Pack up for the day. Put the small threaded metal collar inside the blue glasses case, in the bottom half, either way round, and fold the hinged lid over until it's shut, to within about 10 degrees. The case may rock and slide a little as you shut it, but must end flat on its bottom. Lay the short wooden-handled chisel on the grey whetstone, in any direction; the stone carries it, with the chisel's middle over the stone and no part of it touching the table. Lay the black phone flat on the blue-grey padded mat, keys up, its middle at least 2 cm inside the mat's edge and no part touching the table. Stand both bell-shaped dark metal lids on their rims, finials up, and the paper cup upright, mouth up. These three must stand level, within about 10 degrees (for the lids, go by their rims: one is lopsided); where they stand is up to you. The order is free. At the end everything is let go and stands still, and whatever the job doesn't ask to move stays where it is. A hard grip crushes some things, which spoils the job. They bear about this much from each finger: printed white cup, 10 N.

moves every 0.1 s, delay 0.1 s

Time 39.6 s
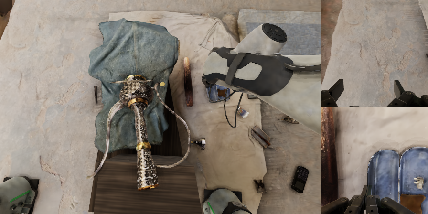C578 R554661309479598497598521505003e560518222 L318577269503589546600498496088e327529119

R506484499499500526497
R506486499499500526497
R506488501499500526497
R506491504499501526497
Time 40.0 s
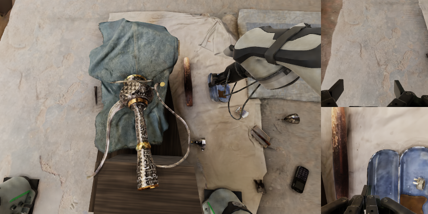C578 R557656308453588495588547505003e570519223 L318577269503589546600498496088e327529119

R506494505498501526497
R506496506498501526497
R507497507498501527497
R508498507499501527497
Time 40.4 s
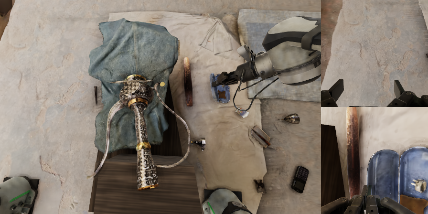C578 R559653307431572493572569503003e579525227 L318577269503589546600498496088e327529119

R509499508499501527497
R510500508499501526497
R506501508499501519497
R506502508499501517497
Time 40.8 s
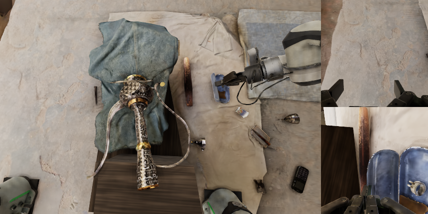C578 R562652308414550491550587501003e589535233 L318577269503589546600498496088e327529119

R505501508499501517497
R504500507499501514497
R505501507499501514497
R506501506500501514497
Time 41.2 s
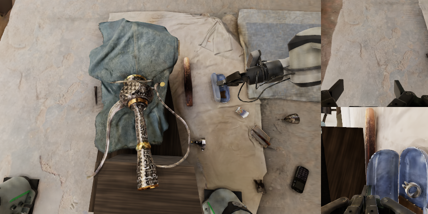C578 R564652308408537490537593500003e596543236 L318577269503589546600498496088e327529119

R505501506500502513497
R505501506500502511497
R503502506500502508497
R502502506500501506497
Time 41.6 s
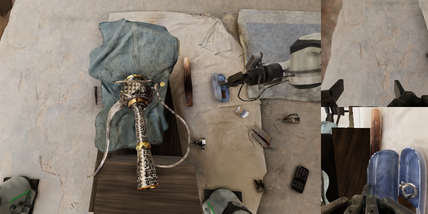C578 R565652308404527490527596499003e599549238 L318577269503589546600498496088e327529119

R501501505500501503497
R501501505
R501501505
R501500504
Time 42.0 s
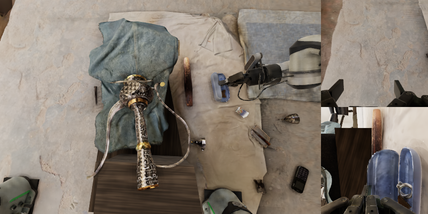C578 R565652309404525490525597500003e601552238 L318577269503589546600498496088e327529119

R501500503499502501517
R500500502499502501517
R500501501499502500517
hold
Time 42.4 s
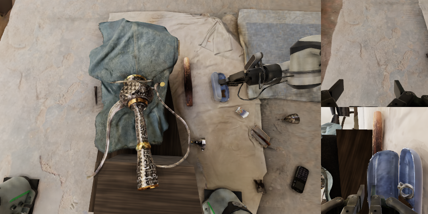C578 R565652310403524491524597500020e601552238 L318577269503589546600498496088e327529119

hold
hold
hold
hold
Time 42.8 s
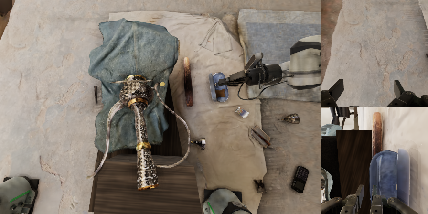C578 R565652310403524491524597499020e602552238 L318577269503589546600498496088e327529119

hold
hold
R499500498
R499499498
R499499498
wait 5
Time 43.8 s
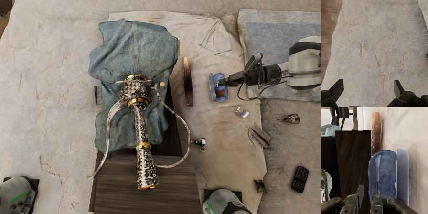C578 R565653310403524492525597498020e601552238 L318577269503589546600498496088e327529119

hold
hold
hold
hold
hold
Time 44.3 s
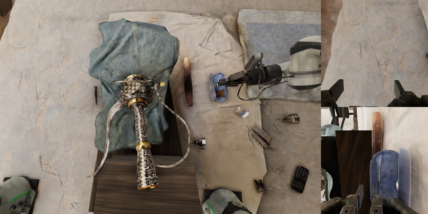C578 R565652310403525492525597499020e601551238 L318577269503589546600498496088e327529119

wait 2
R501501500501499495500
R501500500501499489500
R501499499502499482500
R501497496501498476500
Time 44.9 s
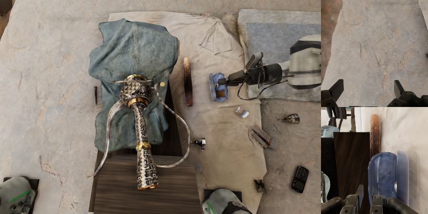C578 R565653312405531494531595500020e599547237 L318577269503589546600498496088e327529119

R502495493501498472500
R503494490500497470500
R503494488500497470525
R503496487500497470525
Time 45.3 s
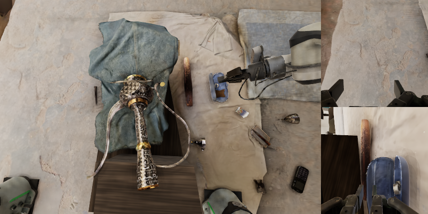C578 R565652313417555495555583502021e590535233 L318577269503589546600498496088e327529119

R502498487500498471523
R501499488500498471510
R501499489499498471500
R500499490500498471500
